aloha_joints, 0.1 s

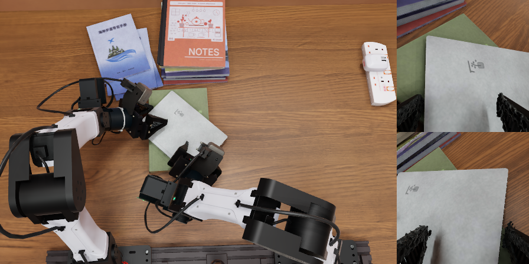R joints 69 115 62 -32 54 104, 261 29 51, 79 -20 -58, -44 -84 -32, 70. L joints 3 110 53 -11 52 33, 371 140 50, 28 -78 -56, -72 -56 41, 69. Camera 32 35 897, 32 -1 -95, -3 -100 0
[0.053, 1.918, 0.927, -0.192, 0.907, 0.570, 0.78, 1.202, 2.005, 1.081, -0.550, 0.937, 1.809, 0.78]

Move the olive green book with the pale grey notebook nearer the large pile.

[0.057, 1.935, 0.918, -0.240, 1.034, 0.658, 0.77, 1.240, 2.025, 1.159, -0.581, 1.010, 1.929, 0.77]
